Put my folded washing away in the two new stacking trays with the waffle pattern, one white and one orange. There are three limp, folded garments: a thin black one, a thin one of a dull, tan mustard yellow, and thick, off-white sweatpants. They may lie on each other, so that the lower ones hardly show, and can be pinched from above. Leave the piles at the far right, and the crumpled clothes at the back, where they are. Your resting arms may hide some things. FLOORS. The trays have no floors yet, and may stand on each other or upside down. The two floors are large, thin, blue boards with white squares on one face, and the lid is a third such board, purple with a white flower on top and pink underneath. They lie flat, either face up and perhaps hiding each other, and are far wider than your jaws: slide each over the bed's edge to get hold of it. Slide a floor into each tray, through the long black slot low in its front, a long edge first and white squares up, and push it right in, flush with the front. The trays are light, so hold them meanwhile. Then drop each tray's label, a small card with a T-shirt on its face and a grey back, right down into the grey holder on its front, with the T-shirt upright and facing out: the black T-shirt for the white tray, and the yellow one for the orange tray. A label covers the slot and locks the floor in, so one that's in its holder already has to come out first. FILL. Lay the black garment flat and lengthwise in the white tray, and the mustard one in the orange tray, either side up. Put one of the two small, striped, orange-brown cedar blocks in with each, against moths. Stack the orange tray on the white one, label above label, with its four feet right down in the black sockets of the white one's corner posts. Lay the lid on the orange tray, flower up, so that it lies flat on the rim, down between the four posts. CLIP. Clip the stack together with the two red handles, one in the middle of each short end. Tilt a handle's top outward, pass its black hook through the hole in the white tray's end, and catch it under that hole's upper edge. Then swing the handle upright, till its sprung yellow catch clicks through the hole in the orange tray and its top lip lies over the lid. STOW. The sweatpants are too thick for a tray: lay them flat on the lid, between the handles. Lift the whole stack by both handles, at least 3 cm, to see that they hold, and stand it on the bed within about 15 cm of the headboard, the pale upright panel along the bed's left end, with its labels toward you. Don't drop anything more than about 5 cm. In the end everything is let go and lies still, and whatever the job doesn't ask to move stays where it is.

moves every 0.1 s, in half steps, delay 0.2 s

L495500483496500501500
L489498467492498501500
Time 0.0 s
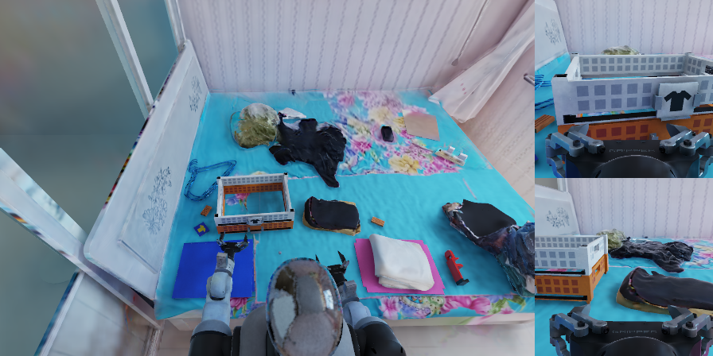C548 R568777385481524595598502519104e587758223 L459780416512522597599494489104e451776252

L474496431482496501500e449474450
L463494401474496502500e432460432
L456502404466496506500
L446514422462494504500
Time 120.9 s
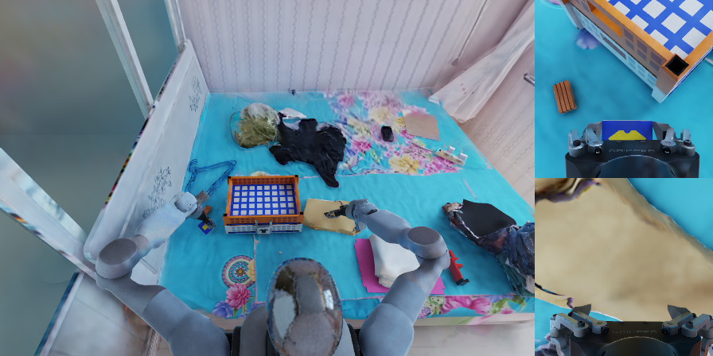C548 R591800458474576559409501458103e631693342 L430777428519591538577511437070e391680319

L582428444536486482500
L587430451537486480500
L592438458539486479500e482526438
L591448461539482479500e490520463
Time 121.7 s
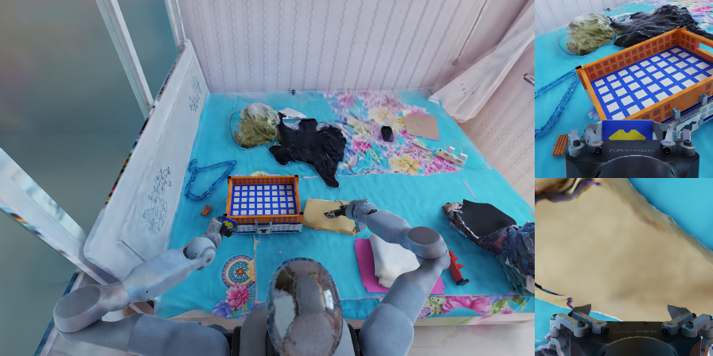C548 R591800458474576559409501458103e631693342 L459748413520547586594516470070e382686300

L597522500535486480500
L593538513535484480500e593588667
L588550528534484482500e609626644
L583560537533484480500
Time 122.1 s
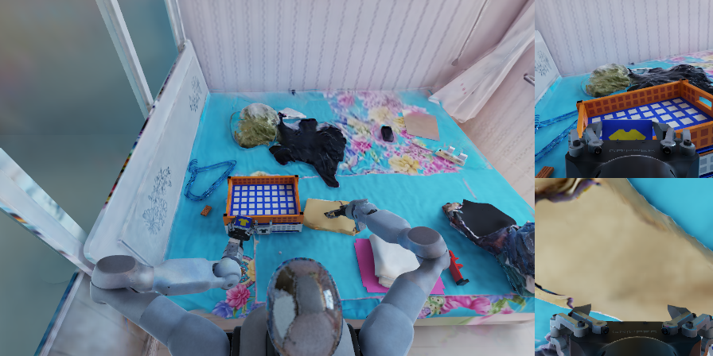C548 R591800458474576559409501458103e631693342 L476746414511515598599509487070e394694324

L565552536528484485500
L552546532522486488500e562664494
L530532521515490491500e534628472
L514530512505492495500
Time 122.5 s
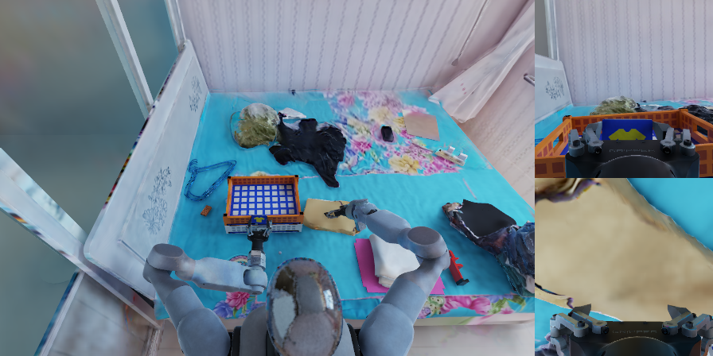C548 R591800458474576559409501458103e631693342 L491754420502490600600499498070e412717341

L507512507
L507504503e505518493
Le501514492
hold
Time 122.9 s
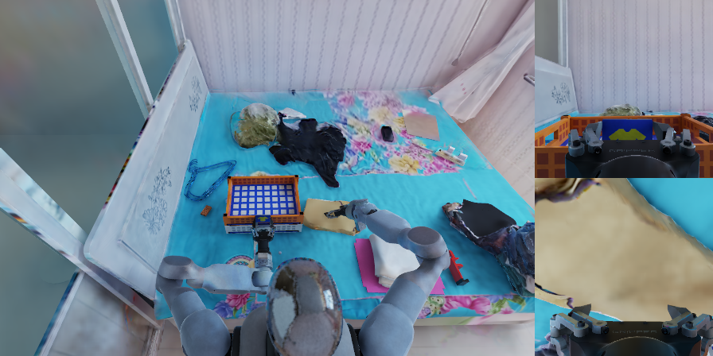C548 R591800458474576559409501458103e631693342 L493757422499488599600497501070e416730338

hold
hold
L499504508
L501506516
L499506520e498532476
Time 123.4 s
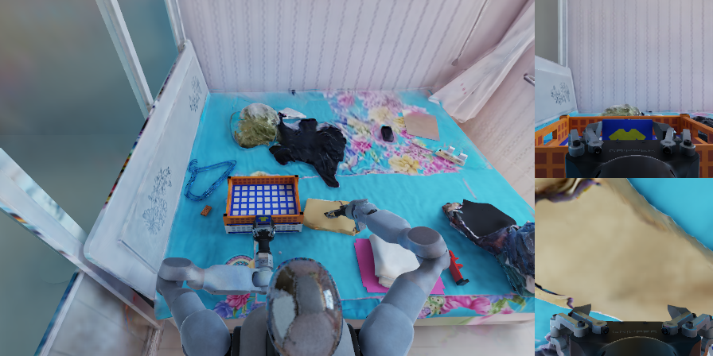C548 R591800458474576559409501458103e631693342 L493758422499488599600497501070e416733336

L505504519e499542468
L496514511
L491516506
L496518501e499534472
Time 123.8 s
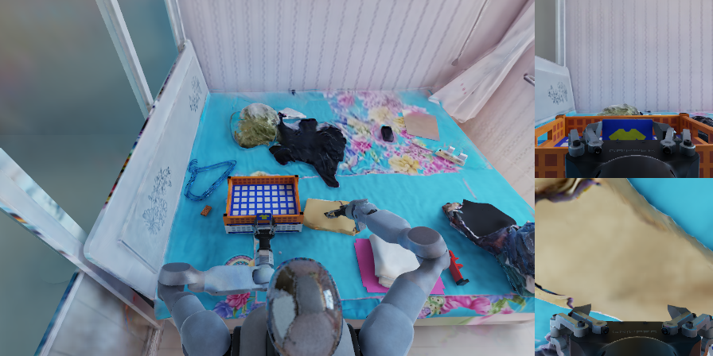C548 R591800458474576559409501458103e631693342 L493759425499488599600497501070e416737333

L500518500e500542464
L494530499
L496532499
L500526498e506532473
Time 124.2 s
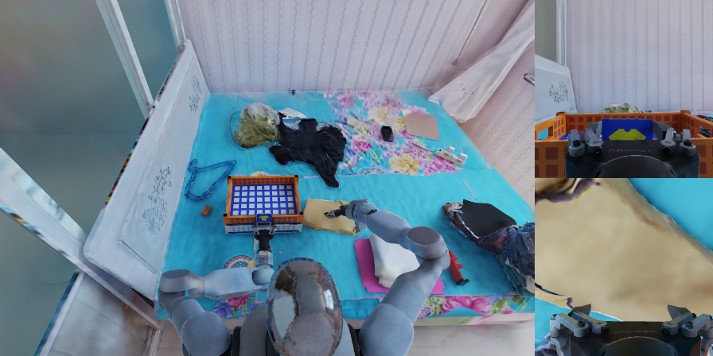C548 R591800458474576559409501458103e631693342 L493763426499488599600497501070e416743329

L502520498e505534469
L502520498
L502524498
L502528498
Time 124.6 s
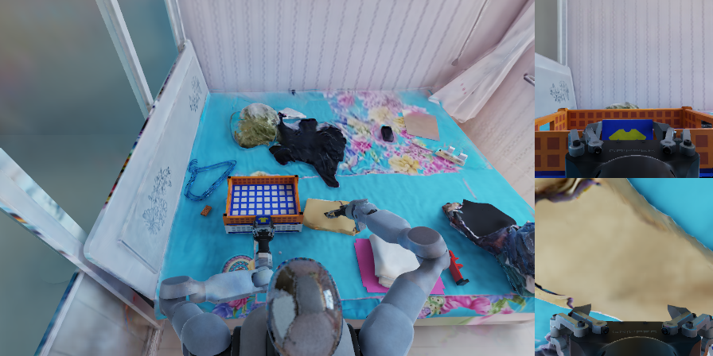C548 R591800458474576559409501458103e631693342 L492765426499487599600497501070e416747325

L504530497e508530472
L504524497e509534468
L502516498
L504506499500500498518
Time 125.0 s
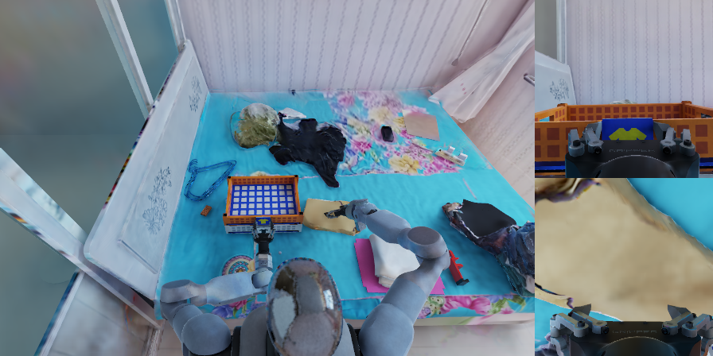C548 R591800458474576559409501458103e631693342 L492769426499488599600497501070e417750322

L504500499502500498518
L504500499502500498513
L506500499
L506500499
